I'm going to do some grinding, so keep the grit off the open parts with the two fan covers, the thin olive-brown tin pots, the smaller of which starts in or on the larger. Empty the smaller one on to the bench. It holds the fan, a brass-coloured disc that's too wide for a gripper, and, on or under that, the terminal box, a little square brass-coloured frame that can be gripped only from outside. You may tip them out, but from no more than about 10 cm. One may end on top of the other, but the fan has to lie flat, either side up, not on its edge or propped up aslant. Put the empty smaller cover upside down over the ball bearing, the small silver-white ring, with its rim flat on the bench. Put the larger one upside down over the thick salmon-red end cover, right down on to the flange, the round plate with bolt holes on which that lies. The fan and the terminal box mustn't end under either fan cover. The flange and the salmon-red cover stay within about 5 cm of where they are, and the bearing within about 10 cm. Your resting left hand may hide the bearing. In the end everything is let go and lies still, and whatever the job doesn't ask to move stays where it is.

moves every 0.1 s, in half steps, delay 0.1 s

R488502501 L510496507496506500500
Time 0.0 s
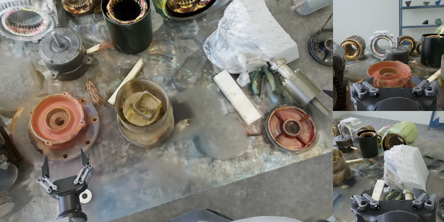C569 R602681343444558560572498569090e651652210 L434714305473525593596501527090e482694149

R477506503500498500500 L523492512491512500500
R442512507498492499492e522462525 L543476527485524504500e411504509
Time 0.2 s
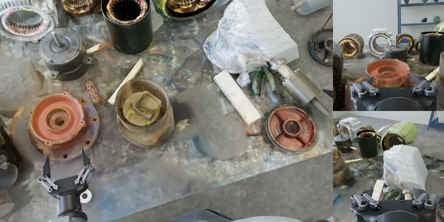C569 R601681343444558560572498569090e651652210 L436715306476528593597501525090e480694149

R420518513497488497492e532448542 L556470536481532505500e382510525
R392528512495484496485 L553464534484530506500
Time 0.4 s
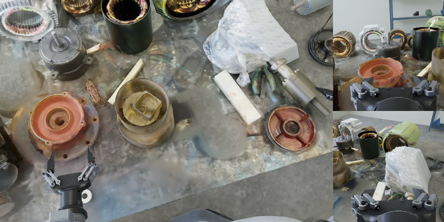C569 R595682345443558559571498571086e653649213 L440714308484534593599503516090e472695151

R378528514496484498490 L543470527487524505500
R366528516496482498485e535464605 L536478522488520503495
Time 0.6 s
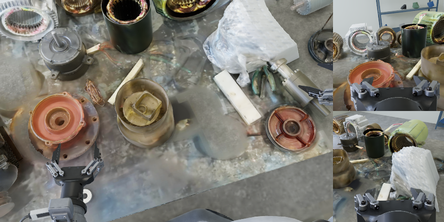C569 R585685347442559555568498574078e656646220 L445711311493540591600506506090e462696154

R368528517497482497490e532448621 L533478523490518502495
R370534513495482496485 L533482523490518502500e335448539
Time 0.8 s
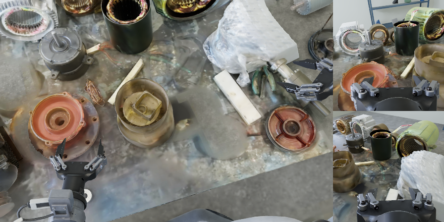C569 R572687349439560552564498577070e660643231 L449710313498544590600506499088e454696158

R373532512495482496490 L534486522489520504500e297412549
R372530514497482497485 L533490519488522508500
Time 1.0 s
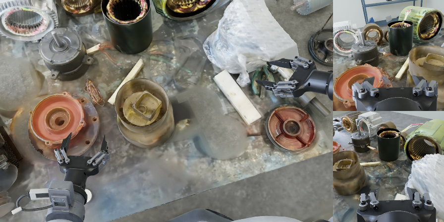C569 R559690351437562547559498581062e662639245 L452708316504547588600505493085e439692162

R373528516497484497489 L533492519487520505500
R378532519495484496484e466448662 L531494520487518505500e384418576
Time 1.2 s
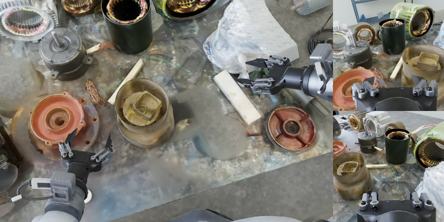C569 R546693353435563543554499584053e661635260 L456707317510551585599506485085e423683168

R377530521495484496489 L527496518489518506500e398416578
R379532521497484497485 L529496519489518504500
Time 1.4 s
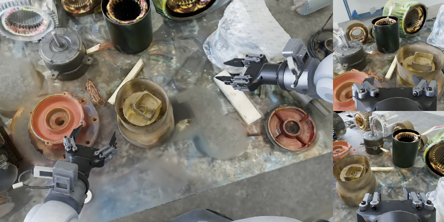C569 R533695355433564538549499587044e657630277 L459707319514556582597506478085e412676175

R380530524498484495490 L526498520488518503500
R397530521498488495488 L528498521488518503500e441426581
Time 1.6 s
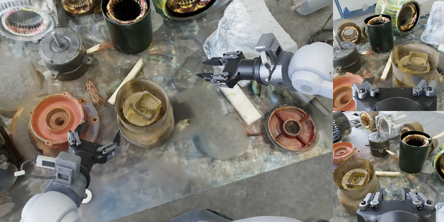C569 R521698357432565534544500590036e650626292 L462706321519559578596506472085e405669182

R411524520499490497492 L523498521489518506500e447420582
R442516514498492499493 L523500521489518506495
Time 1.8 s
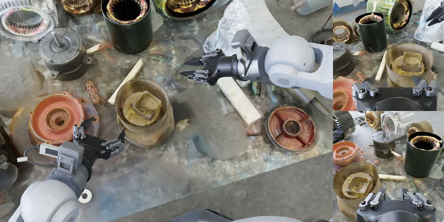C569 R510701359432566530540500591029e642624303 L466706322524563574594505465085e400662190

R462510512e462484538 L526500520487518505495
R485504509e479484517 L526500520488518503495e474432578
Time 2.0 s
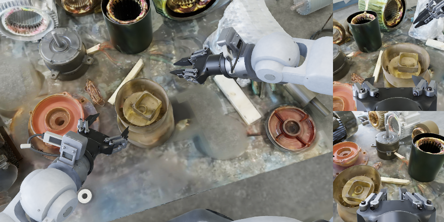C569 R505702360431567528538500592025e637623308 L469706324528566570591505459083e396656198

R497504503 L527500523489518504500
L527504523487518505500
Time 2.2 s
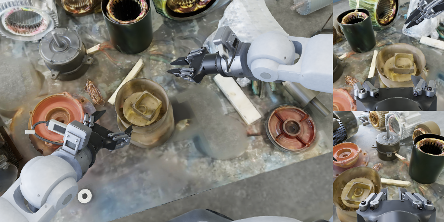C569 R504702360431567528538500593025e635622310 L472706326532569565588503453080e394649205

L532502523485520504500e493424586
L523500523489516504500
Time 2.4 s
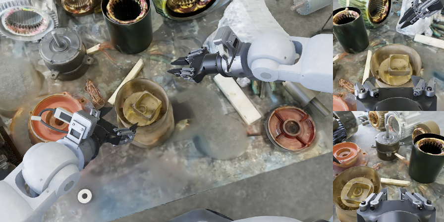C569 R504702360431567528538500593025e635621310 L476707327536573558585501447080e393644213

L516500522491514505500
L510504511493508501500e503462538
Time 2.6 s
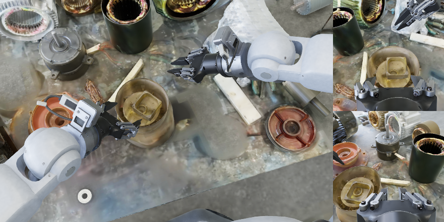C569 R504703360431567528538500593025e635621310 L478707329538575554581500442080e393638220

L499500508
L497504501
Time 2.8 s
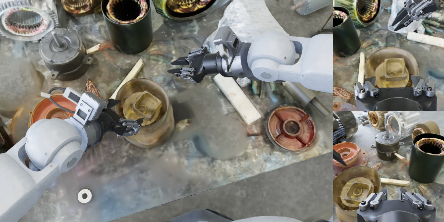C569 R504703360431567528538500593025e635621310 L479707331539576551580500440080e393634223

hold
hold
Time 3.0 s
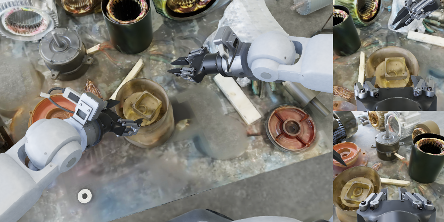C569 R504703360431567528538500593025e635621310 L479707330539577551580500440080e393634223

hold
L503502503
L505504504
L516516514
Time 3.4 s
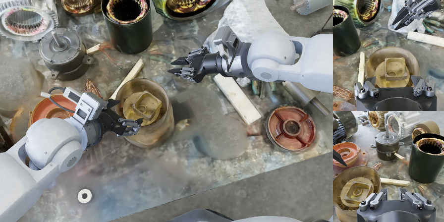C569 R504703360431567528538500593025e635621310 L479707331539577551580500440080e393634224

L524528519e510480546
L533538523500498500495e515478561
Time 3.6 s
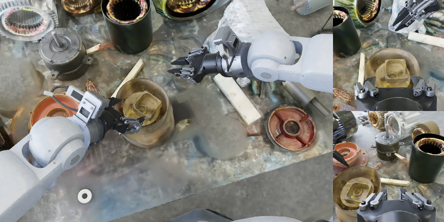C569 R504703360431567528538500593025e635621310 L481709333539576552580499440080e394634227

L528542530500498504495
L527546527
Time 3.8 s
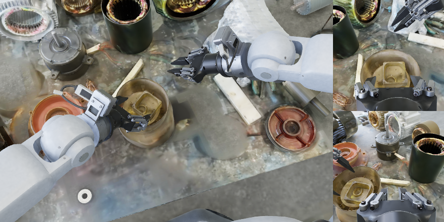C569 R504703360431567528538500593025e635621310 L484712335538576552581500441077e395632233

L522546525
L512540518e515488540
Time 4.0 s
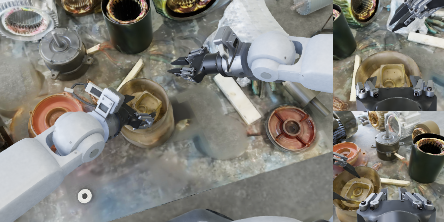C569 R504703360431567528538500593025e635621310 L487716338538576552581500441075e397633238

L511532516e514478537
L500516509499500502468
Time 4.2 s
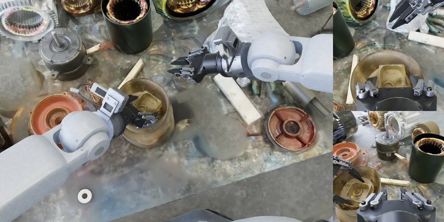C569 R504703360431567528538500593025e635621310 L489720340538576552581500441075e399633242

L498508504500500500468
L497502501500500500477
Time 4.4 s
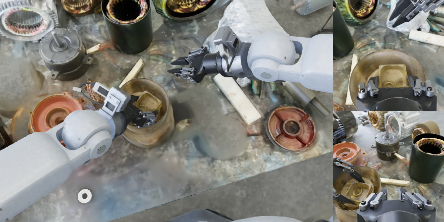C569 R504703360431567528538500593025e635621310 L489721341538577552581500441065e400632244

L497500501500500500481e502484505
L497500501500498500481e502484505
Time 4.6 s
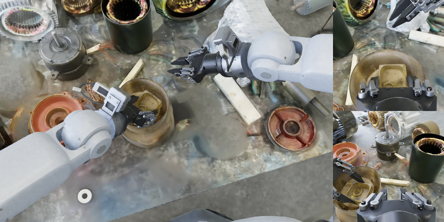C569 R504703360431567528538500593025e635621310 L489721341538576552581500441063e400631244

L498502499500500500481
L501492498
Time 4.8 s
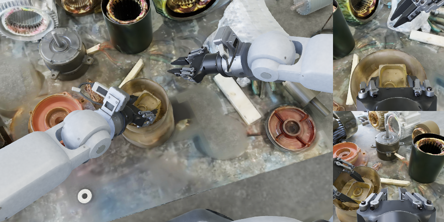C569 R504703360431567528538500593025e635621310 L489721341538576552581500441063e400630244

L501484498
L500460500
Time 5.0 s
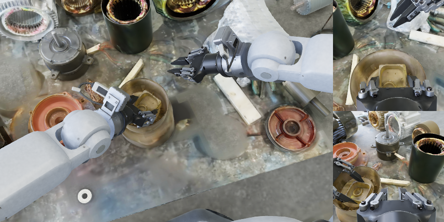C569 R504703360431567528538500593025e635621310 L489721341538577552581500441063e400629244

L502440501e499450497
L501428503e502440496
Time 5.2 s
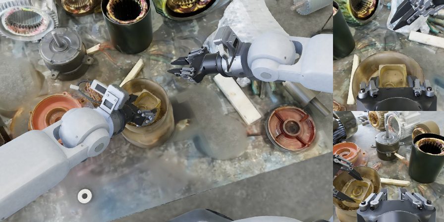C569 R504703360431567528538500593025e635621310 L489717340538577551581499441063e400627243

L499430502
L503452499
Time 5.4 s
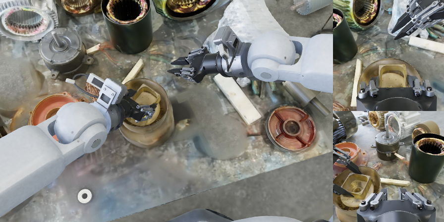C569 R504703360431567528538500593025e635621310 L489710341538577552581499441063e400621243

L502466501
L501484498e505470502
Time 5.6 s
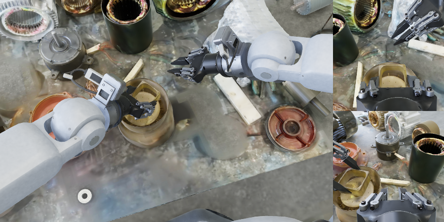C569 R504703360431567528538500593025e635621310 L489706341538577552581500441063e399618242

L503492499e507474505
hold
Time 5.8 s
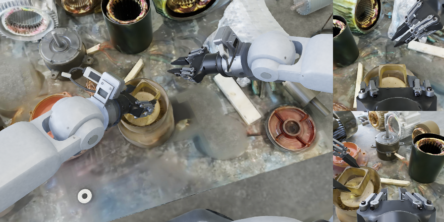C569 R504703360431567528538500593025e635621310 L489704341538576552581499441063e400616242

L503502497
hold
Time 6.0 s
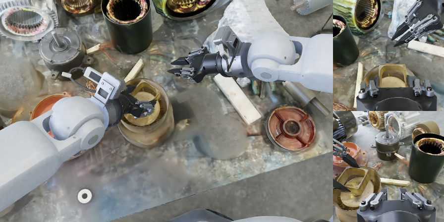C569 R504703360431567528538500593025e635621310 L489705341538577552581500441063e400615242

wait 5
L499500488
L500500476
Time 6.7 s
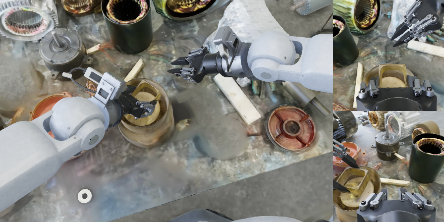C569 R504703360431567528538500593025e635621310 L489705340538576552581500441063e400615242

L499500447500496500490e491482470
L501500424e486482457
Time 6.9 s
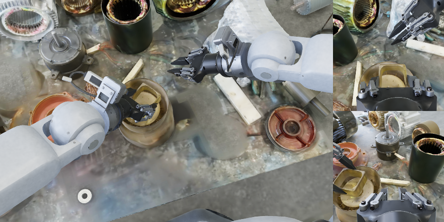C569 R504703360431567528538500593025e635621310 L489705338538576552581500442063e399615240

L503502392497496501490
L504504377498494499490
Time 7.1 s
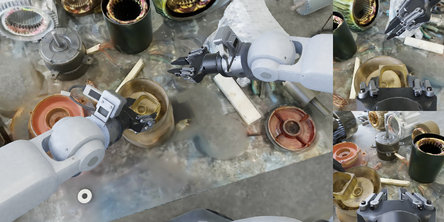C569 R504703360431567528538500593025e635621310 L489705330536576553582500443063e398613235

R491506492 L510514371
R480514485 L510526373498496499490
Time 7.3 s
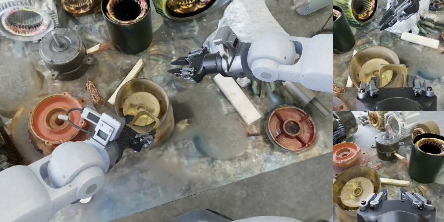C569 R504703361431567529538500592025e635622310 L489705318535576554584500445063e395614227

R463530464e468498528 L509562406
R452540455e458502536 L510592432
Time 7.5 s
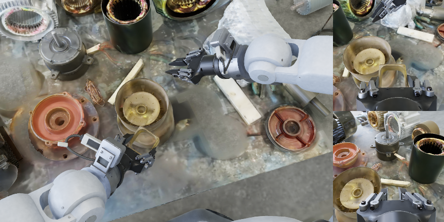C569 R501704360431566530539500592025e633622312 L489708307534576555584501446063e393617221

R452550464 L500614461
R456552485 L499620473
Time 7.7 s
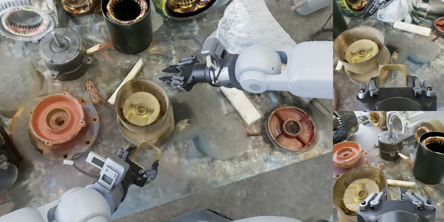C569 R496708356431566529539500592025e629622315 L490717302535576555584501446063e393622222

R463548504 L496616485e504568530
R467544510 L496612485e506572522
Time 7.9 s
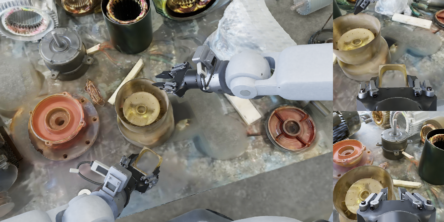C569 R492713355431566528538500593025e624623319 L490728300535576555584500446063e393627225

R474534510 L495586491
R476528509 L496566494
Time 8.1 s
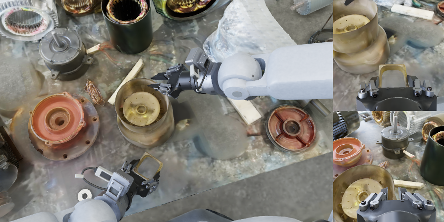C569 R489717356431567528538500593025e620625322 L490738299535576554584500446063e394633227

R486514507500500500475 L495546498
R493504501500500500475 L495536498
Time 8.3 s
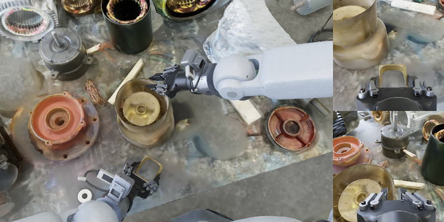C569 R487719357431567528538500593020e618626323 L490744299535577554584500446063e395636229

R498498499500500500485 L496520500500500500521
R498498499500498500494 L498510499500500500521
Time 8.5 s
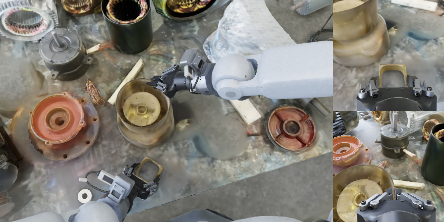C569 R487720357431567528538500592006e617626324 L490746299535577554584500446064e395638230

R498498499500498500494 L498504499500500500518
R498498499500500500494 L498504499499500502506
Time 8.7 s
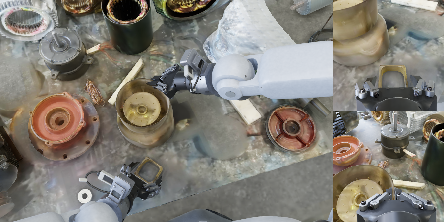C569 R487720357431567528538500593006e617626324 L490747299535576554584499446080e395638230

R498490499 L495496496
R499482497 L494486493
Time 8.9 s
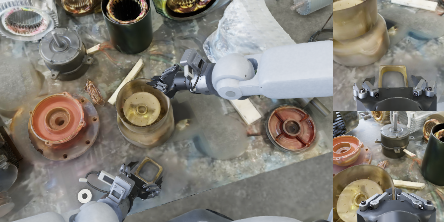C569 R487720357431567528538500592006e617626323 L490747299535577554584500446083e395638230

R495464496 L490462487
R494446499 L488444482
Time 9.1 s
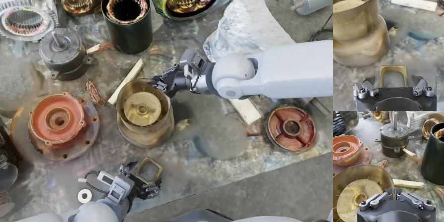C569 R488719357432568528538500592006e618625323 L489745298534577554584500446083e394636228

R491448500 L487432479e485474426
R494462499 L488432477e488478418
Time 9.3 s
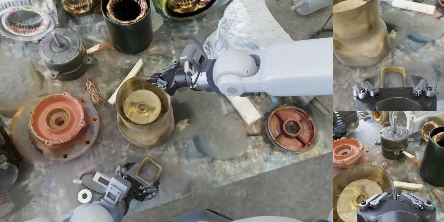C569 R488714357432568528538500592006e619623323 L488739296534577554584500446083e393633223

R495480496 L493448486
R496488498 L497466492
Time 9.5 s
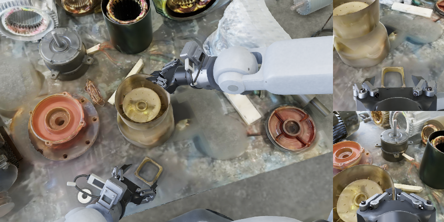C569 R488712357432568528538500592006e619623322 L487733294534577554584500446083e392632216

R495490498 L497486497
R495492498 L496496498
